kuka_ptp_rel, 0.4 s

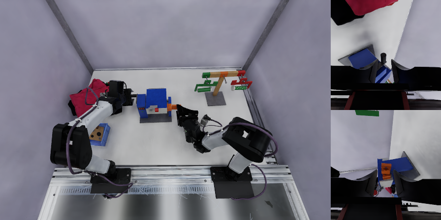R joints 52 97 25 57 48 101, 320 -54 131, 98 7 -17, -17 -1 -98, 50. L joints -11 87 57 -16 -9 -100, 413 218 144, 69 3 -72, 72 4 69, 41. Camera -114 14 860, 51 1 -86, -1 -100 -2

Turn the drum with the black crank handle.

R: GRIP(49.2)
L: PTP_REL {A1 0.07, A2 -0.16, A3 -0.22, A4 0.17, A5 -0.19, A6 0.00}
